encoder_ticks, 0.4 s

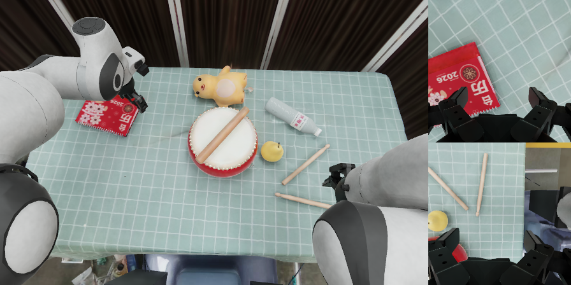R joints 0 -40 0 -154 -1 113 46, 328 -252 306, -3 -1 -100, -100 1 3, 85. L joints 7 28 -2 -106 3 134 -9, 640 310 125, -1 3 -100, -54 -84 -2, 85. Camera 248 -5 844, 35 3 -93, 9 -100 0
2051,1597,2047,298,2038,3332,2573,85,2124,2371,2028,845,2085,3571,1941,85

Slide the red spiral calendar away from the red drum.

2051,1597,2047,298,2038,3332,2573,85,2217,2541,2040,1045,2055,3540,2057,85
